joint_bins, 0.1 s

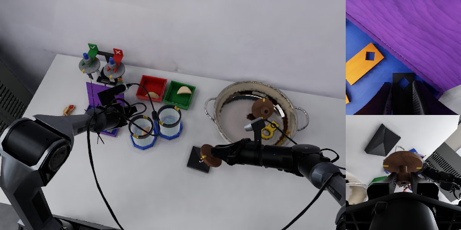R joints 5 99 -45 79 57 -82, 299 -86 113, 14 84 -52, -61 49 63, 27. L joints -15 110 -55 52 29 -98, 390 272 17, 40 29 -87, 59 -80 1, 17. Camera 22 -10 796, 47 10 -88, 20 -98 0

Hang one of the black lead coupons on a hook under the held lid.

128 128 128 128 128 128 0 128 127 128 127 128 129 27
